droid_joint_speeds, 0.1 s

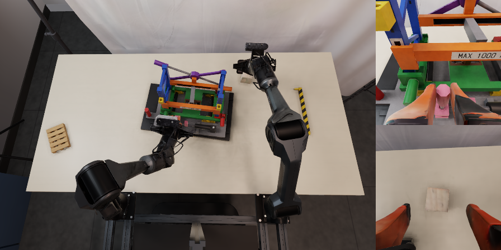R joints 11 128 -108 -13 45 23, 562 -242 133, 53 -11 -84, -11 -99 6, 77. L joints -46 102 -37 -66 -40 31, 330 78 120, 86 -13 -50, -14 -99 1, 15. Camera 2 -3 980, 33 3 -94, 2 -100 -3

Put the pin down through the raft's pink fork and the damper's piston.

[0.00, 0.23, 0.06, -0.08, -0.13, 0.28, 0.23, 0.01, 0.00, 0.00, 0.01, 0.00, 0.00, 1.00]
